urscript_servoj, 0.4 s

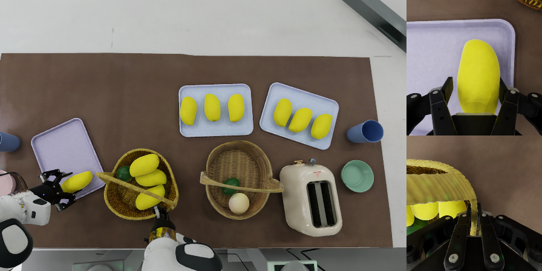R joints 45 7 16 -126 -23 146 146, 312 116 74, 31 13 -94, -87 -37 -33, 11. L joints -18 -24 29 -163 -17 155 91, 407 458 30, 29 -25 -92, -87 -48 -14, 68. Camera 454 -4 851, 16 -2 -99, 0 -100 2
servoj([0.7800, 0.1137, 0.2800, -2.2008, -0.4099, 2.5439, 2.5557]) # right
rq_move(222) # right
servoj([-0.3090, -0.4260, 0.5063, -2.8522, -0.2910, 2.7071, 1.5876]) # left
rq_move(58) # left

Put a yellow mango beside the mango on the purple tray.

rq_move(254) # right
servoj([-0.2862, -0.4350, 0.5033, -2.8133, -0.2771, 2.5438, 1.5441]) # left
rq_move(56) # left
